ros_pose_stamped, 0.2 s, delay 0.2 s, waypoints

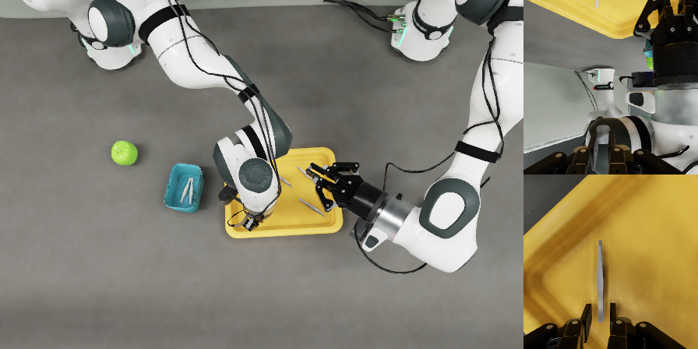R 588 -5 17, 0 0 -100, -80 61 0, 24. L 538 122 255, -60 -78 -19, 79 -61 0, 16. Camera 838 36 1053, -34 -4 -94, 0 100 -4
right_pose: {position: {x: 0.5881, y: -0.0046, z: 0.0173}, orientation: {x: 0.444, y: -0.896, z: 0.000, w: 0.000}}
right_gripper: {position: 0.0238}
left_pose: {position: {x: 0.5383, y: 0.1218, z: 0.2553}, orientation: {x: 0.691, y: 0.340, z: -0.571, w: 0.283}}
left_gripper: {position: 0.0157}

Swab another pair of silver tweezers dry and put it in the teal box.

right_pose: {position: {x: 0.5900, y: -0.0056, z: 0.0215}, orientation: {x: 0.439, y: -0.899, z: 0.001, w: 0.000}}
right_gripper: {position: 0.0000}
left_pose: {position: {x: 0.5377, y: 0.1225, z: 0.2556}, orientation: {x: 0.691, y: 0.340, z: -0.570, w: 0.285}}
left_gripper: {position: 0.0000}
